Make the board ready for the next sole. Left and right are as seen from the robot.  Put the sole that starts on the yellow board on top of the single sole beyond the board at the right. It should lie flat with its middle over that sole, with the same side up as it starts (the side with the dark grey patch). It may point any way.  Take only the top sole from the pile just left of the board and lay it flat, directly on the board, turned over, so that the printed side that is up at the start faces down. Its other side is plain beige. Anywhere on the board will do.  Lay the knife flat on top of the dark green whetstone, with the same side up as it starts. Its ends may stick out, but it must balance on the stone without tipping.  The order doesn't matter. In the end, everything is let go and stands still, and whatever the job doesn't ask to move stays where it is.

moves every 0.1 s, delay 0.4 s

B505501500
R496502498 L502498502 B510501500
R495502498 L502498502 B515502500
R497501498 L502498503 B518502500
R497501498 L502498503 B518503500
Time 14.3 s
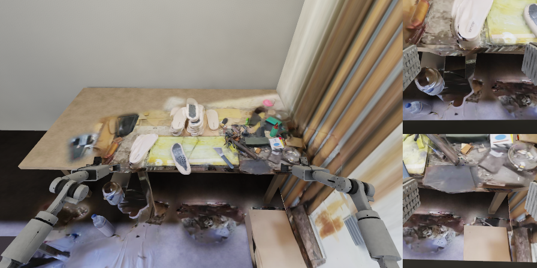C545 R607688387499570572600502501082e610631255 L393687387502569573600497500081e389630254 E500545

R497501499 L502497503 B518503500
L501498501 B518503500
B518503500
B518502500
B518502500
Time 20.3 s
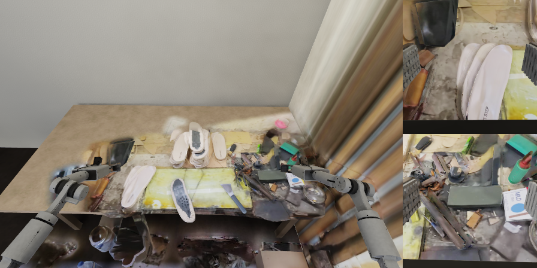C545 R611687383499570572600502500082e614630250 L396687383502569573600497500081e393630249 E500545

B519502500
B518503500
B518503500
B518503500
B518503500
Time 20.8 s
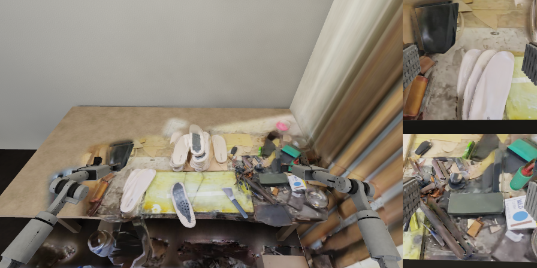C545 R605691387498570572600502501082e609634254 L391691386501569573600497501081e388634252 E500545

B518503500
B518503500
B518502500
B518502500
B518502500
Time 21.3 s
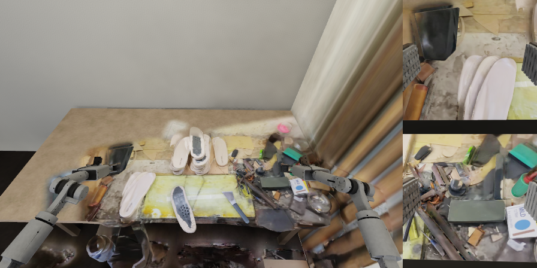C545 R609688389498570572600502501082e613631256 L395688388502569573600497501081e391631254 E500545

B518503500
B518503500
B518503500
B518503500
B518503500
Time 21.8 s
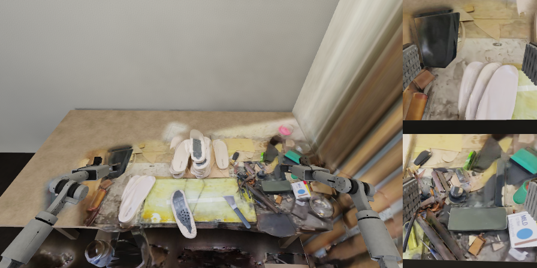C545 R608689387499570572600502500082e611632254 L394688388502569573600497500081e389631254 E500545

B518503500
B518502500
B513502500
B508501500
hold
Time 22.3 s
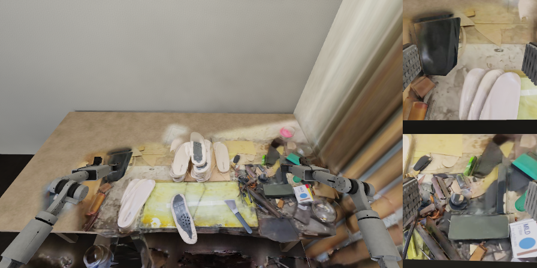C545 R605691389499570572600502500082e608634255 L391691390502569573600497500081e386634256 E500545

hold
hold
hold
R497502499e500500500
R489508497498500501500e499500501
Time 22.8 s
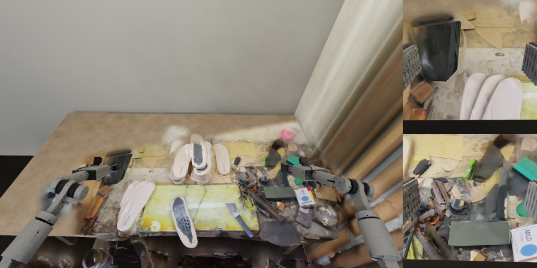C545 R606687386499570572600502500082e609630252 L392687386502569573600497500081e388630252 E500545

R478517493496500503500e496500502
R468525489495499503500e494500502
R457531485493499503500e492500504
R448534480492498504500e490500505
R440536475491497504500e489500505
R436538469491498503500e488500506
R433537465492497501500e487500506
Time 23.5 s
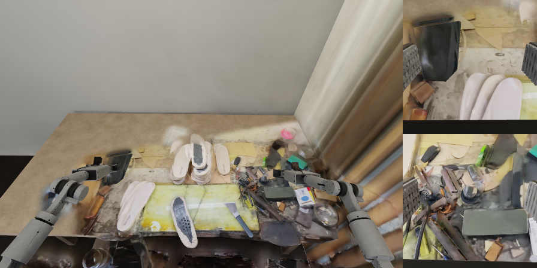C545 R594698380496575566600506500082e607630253 L392687386502569573600497500081e388630252 E500545

R432536460492495500500e486499506
R433532457493495500500e486499507
R436528455495494499500e486499507
R440525454497493498500e486498507
R444521455498493497500e486498508
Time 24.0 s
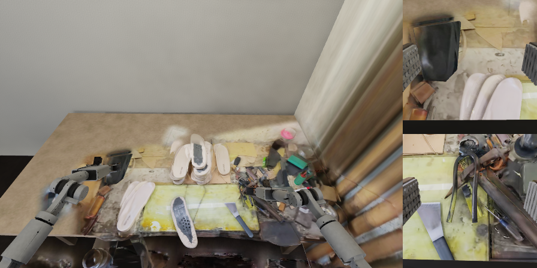C545 R561718363490585552599510503082e601630256 L392687386502569573600497500081e388630252 E500545

R448516457501491497500e486498508
R453512461503490497500e487498507
R459510463504491498500e487497508
R462506468506490499500e488497508
R466503472507489499500e489497507
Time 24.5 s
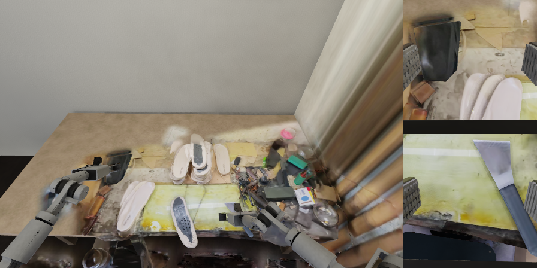C545 R530731341488587547599507514082e594629260 L392687386502569573600497500081e388630252 E500545

R470501476508490500500e489497507
R472499480508490501500e490497507
R476497483507490501500e491497506
R479496486507491502500e493498506
R482497489506492502500e493498505
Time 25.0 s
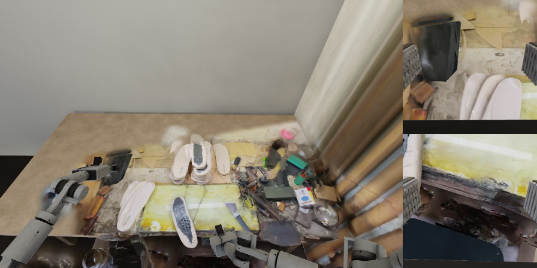C545 R514740324481582554595502531082e591634263 L394692385501569573600497501081e391636251 E500545

R486497492505494501500e494498504
R490497494503496501500e495499503
R493498496502497501500e498499502
R498500499e499500500
hold
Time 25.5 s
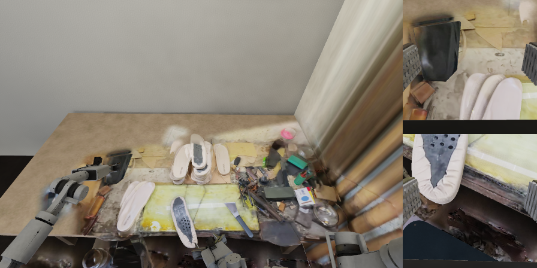C545 R504739317470575559589500545082e587633266 L394692385501569573600497501081e391636251 E500545

hold
hold
hold
R491512501497500498500
R482524501494500497500
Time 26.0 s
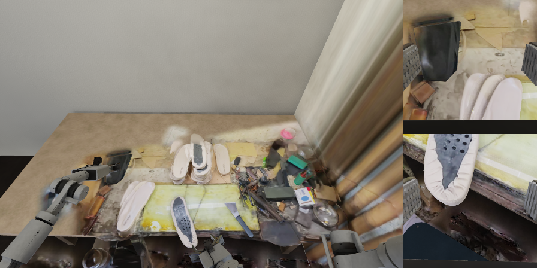C545 R502738316468573560588500547082e585634267 L394692385501569573600497501081e391637251 E500545

R486514502496500498500
R488517503496499499500 L501502501
R490514500497500499500
R489515503498501497500 L500498500
R489514501498500498500 L500495500
R490514507499500498500 L500494500
R489516506 L501492500
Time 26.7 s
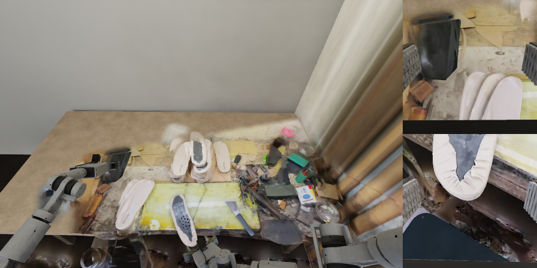C545 R494738315471579554588500547082e577629268 L393685385503569572600497499081e387634252 E500545

R491514507500500498500 L500492499
R493511504 L500492499
R494508505 L500491499
R496508506 L501491499
R497506505 L500491499
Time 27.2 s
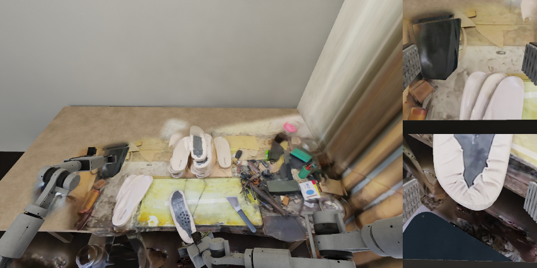C545 R489730317472582550588501548082e575624276 L392671385502569572600497501081e386631253 E500545

R498504504 L500491498
R497505504 L500492499
R498504504 L500494499
R498505503 L500496500
R498504503 L500496499
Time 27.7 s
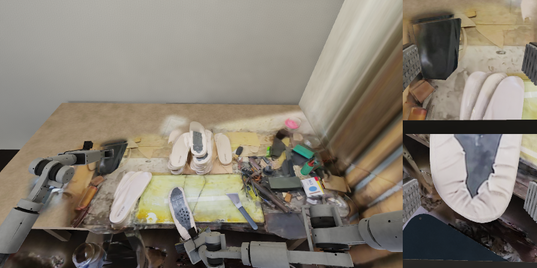C545 R488729320473582550588500547082e575626279 L393666386502569572600497500081e386634257 E500545

R498503502 L500497500
L500497500
L500498500
hold
hold
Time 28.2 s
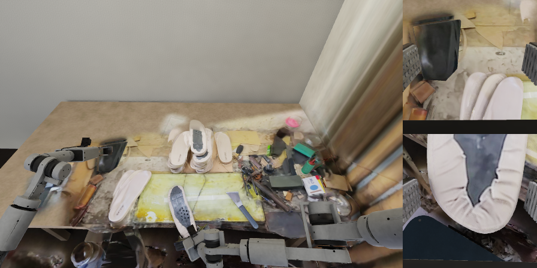C545 R488723322472582550587500549082e575621283 L392658384500569572600497502081e386629257 E500545

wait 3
R500500500500501500460
R500501500500501500460
R500501500500500500460
R500500500500500500460
R500500500500500500460
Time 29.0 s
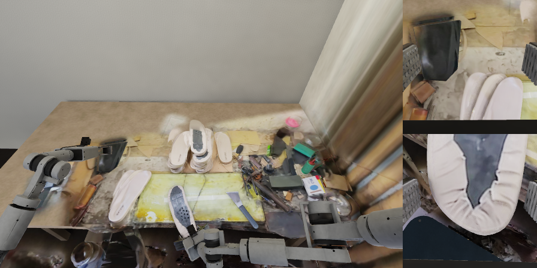C545 R488723322472582550587500549074e575621283 L392657384500569572600497502081e386629257 E500545

R500501500500500500460
hold
hold
hold
hold
